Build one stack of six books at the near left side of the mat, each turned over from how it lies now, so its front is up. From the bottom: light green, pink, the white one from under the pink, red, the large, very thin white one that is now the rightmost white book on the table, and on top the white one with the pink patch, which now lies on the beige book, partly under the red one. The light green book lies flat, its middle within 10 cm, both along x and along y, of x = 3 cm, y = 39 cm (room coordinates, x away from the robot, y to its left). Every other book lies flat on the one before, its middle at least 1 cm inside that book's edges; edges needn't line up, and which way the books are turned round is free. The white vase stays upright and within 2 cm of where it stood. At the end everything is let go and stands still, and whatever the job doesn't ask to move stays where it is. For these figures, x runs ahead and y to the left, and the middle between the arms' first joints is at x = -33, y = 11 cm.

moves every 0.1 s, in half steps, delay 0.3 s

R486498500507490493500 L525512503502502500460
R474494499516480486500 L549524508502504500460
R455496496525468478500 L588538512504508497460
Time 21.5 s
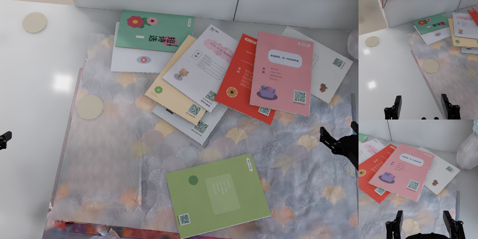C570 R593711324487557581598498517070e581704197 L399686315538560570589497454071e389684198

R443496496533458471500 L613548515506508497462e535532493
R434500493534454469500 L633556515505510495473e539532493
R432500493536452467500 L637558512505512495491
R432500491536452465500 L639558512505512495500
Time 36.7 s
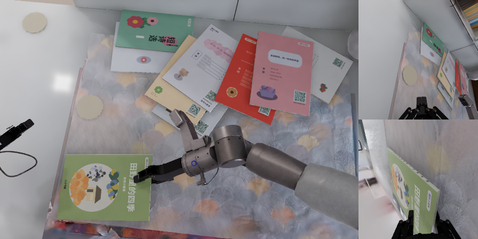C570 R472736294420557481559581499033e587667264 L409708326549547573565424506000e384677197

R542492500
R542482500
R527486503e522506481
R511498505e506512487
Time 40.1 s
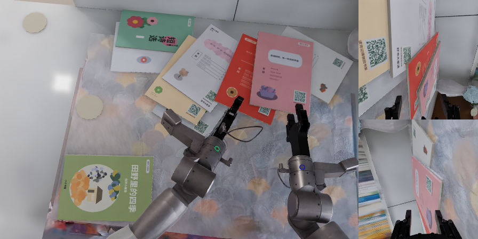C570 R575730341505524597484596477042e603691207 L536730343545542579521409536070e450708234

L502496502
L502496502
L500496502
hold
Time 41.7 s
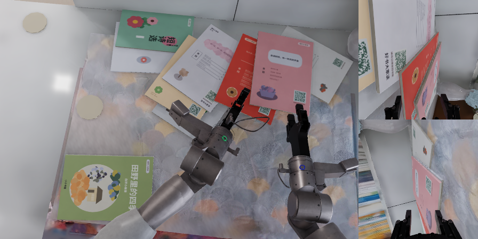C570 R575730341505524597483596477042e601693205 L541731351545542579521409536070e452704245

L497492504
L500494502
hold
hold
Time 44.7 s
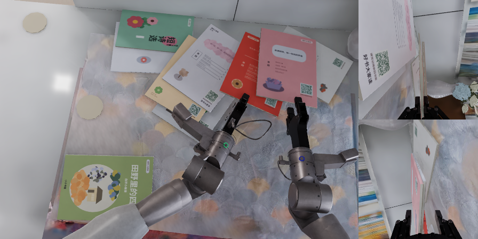C570 R576731349504525597485596476042e597696210 L543727351546523586518403516005e445702251

R499498508e486508504
Re488508498
hold
hold
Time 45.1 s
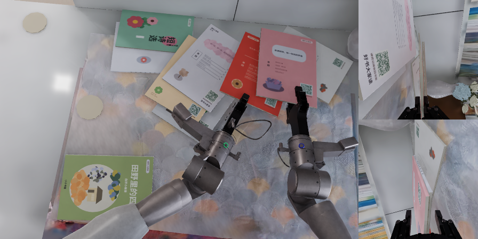C570 R577731355505524597485596477042e594698215 L543727351546523586518403516005e445702251

hold
hold
R498498502508500497460
R498498502514502498460
R498506498512502498472
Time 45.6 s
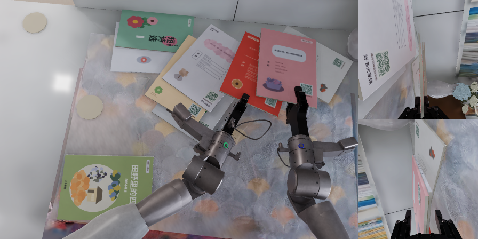C570 R577732355505524597485596477042e592699214 L543727351546523586518403516005e445702251

R497506496512502498491
R498506498506500499491e481512494
R498502500502500500491e485508496
hold
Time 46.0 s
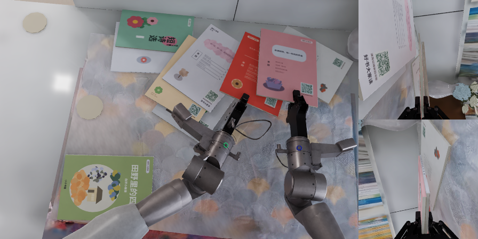C570 R577731355507514599486598487010e590700214 L542727351546523586518403516005e445702251

hold
hold
hold
R504472497
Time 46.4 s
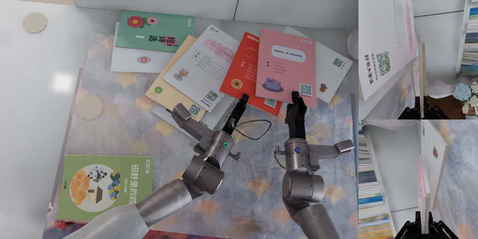C570 R577731355506514599486598487010e589701213 L542727351546523586518403516005e445702251

R505444493
R507404491502498498491 L484484498
R506382487503496496491 L467468496
R494388485505490479491e538476481 L433448495505502507496e421494511
R481412480505484465491e540472485 L410432492510504515496e396486510
R464444474503476449491 L390422492521508534496
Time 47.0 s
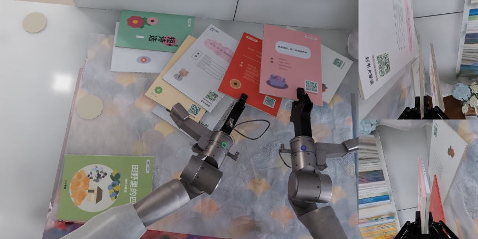C570 R577719353506515599488598486010e593699211 L540726351546524586518403517005e442702251

R456462472504472437491 L384420489527514549496
R448474471503468433491 L380422490532516558496
R450474472505468433491 L380424490534516562496e382438495
R452474472505470433491e540454501 L381434488533516564496e390436480
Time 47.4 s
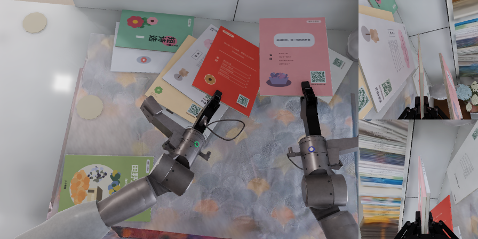C570 R573704349497512599519598489010e603692208 L520716349544526586537408509005e422698253

R452474472505470431491e534456501 L377442488531514563496
R450472472505470433491 L375454488531514564496
R452472474505470433491 L375460488531514566496
R452470472505470433491 L377476486531516564496
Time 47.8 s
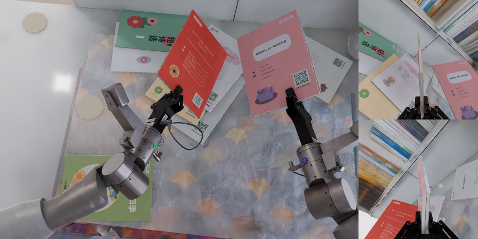C570 R562700343481515597566575501010e613681208 L494704347541527587575435485005e397684252

R454468474505470433491 L379486486531518564496e429410435
R448472471510468436491 L379500486533520564496e442410431
R443476469516468439491 L381506486532522560496
R428494459527464448491e502496502 L381512488534526560496
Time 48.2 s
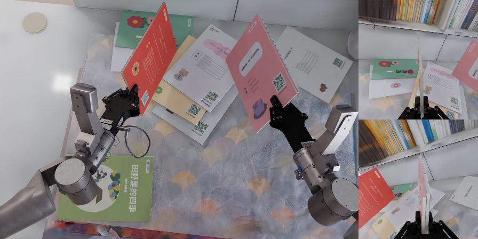C570 R552696337470526592592534521010e619672210 L468698345538526589592482466005e378665243

R417508453537460457491 L384514489534530560496
R406530444537458463491 L382516490534530560496
R401536441540454466491 L380512490534530560496
R401538441542454468491 L380514490534530560496
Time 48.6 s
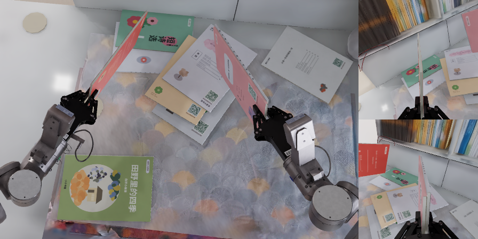C570 R539693329459526587588487545010e620669212 L445698342545520587581534451005e370647231

R406540442544456468491 L382512492536530558496
R404536442544454468491 L380510494536528558496
R404534444544454468491 L378510496536528558496
R404530446544454468491e469538526 L383506497536528556496
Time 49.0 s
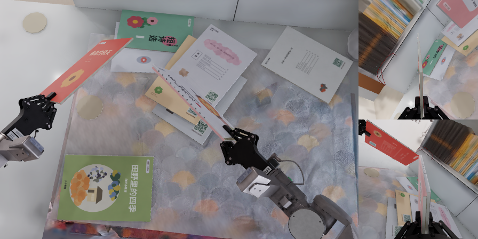C570 R518699317436513576561449560010e618673213 L422699339557519580543576451005e368637227

R404528444544454468491e466538531 L387500501535526554496
R404526446544456470491 L412498504528520541496
R402526446544456470491 L432494507520512528496
R402526446544454470491 L469494506512506515496
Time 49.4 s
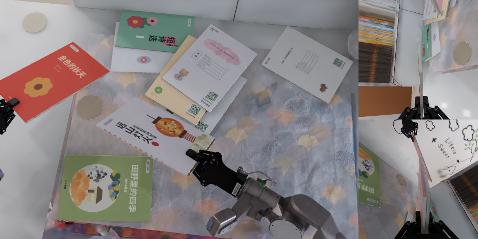C570 R496709302414512550517415550010e612680220 L396703336567527569490596472005e368639228

R404524446544454470491 L489494508
R420524456537462475491 L503496504
R433522465530468482491 L503496504
R459524481519482489491 L503496504
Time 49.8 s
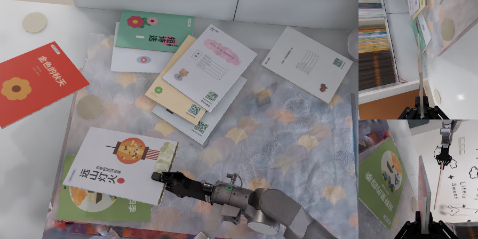C570 R479716291406521528486404524010e605685228 L388702336567529568477596481005e369642230

R479524491508492497491 L503496504
R492520497
R496514497
R496504499
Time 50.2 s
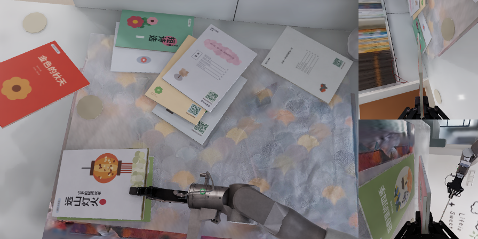C570 R468723285405529515471404502010e598687236 L388702337567529568477596482005e369642230

R497500496
R497496496
R498496498
R498496498
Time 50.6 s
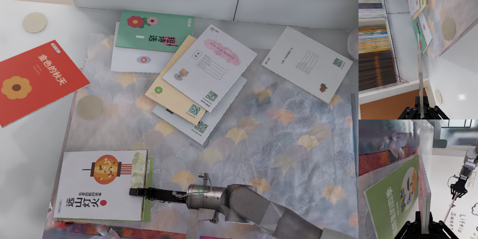C570 R467725285405529514471404502010e598688236 L388702337567529568477596482005e369642230

R498496498
R498496498
R498496498
hold
hold
